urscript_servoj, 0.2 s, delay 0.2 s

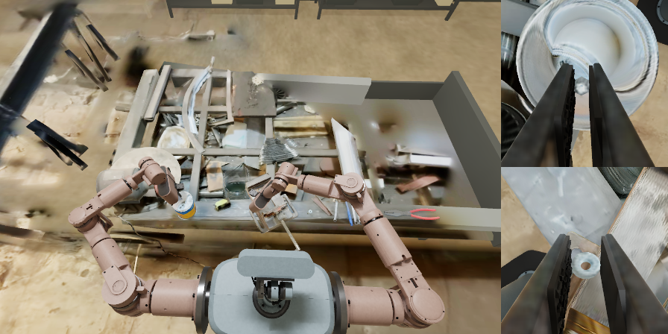R joints -2 110 -26 -46 104 50 8, 477 55 101, 19 30 -94, 84 -54 0, 17. L joints 7 44 -6 -93 -88 83 23, 469 419 153, 6 -13 -99, -94 -34 -1, 7. Camera -89 38 1318, 54 3 -84, 4 -100 -1
servoj([-0.0325, 1.9254, -0.4601, -0.8079, 1.8117, 0.8754, 0.1427]) # right
rq_move(203) # right
servoj([0.1288, 0.7719, -0.1041, -1.6147, -1.5359, 1.4528, 0.4099]) # left
rq_move(232) # left

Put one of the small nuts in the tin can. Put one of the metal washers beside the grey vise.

servoj([-0.4002, 2.0053, 0.0992, -0.5499, 1.1648, 1.0156, -0.0140]) # right
rq_move(216) # right
servoj([0.2658, 0.7955, -0.0426, -1.5491, -1.4464, 1.3006, 0.4439]) # left
rq_move(247) # left
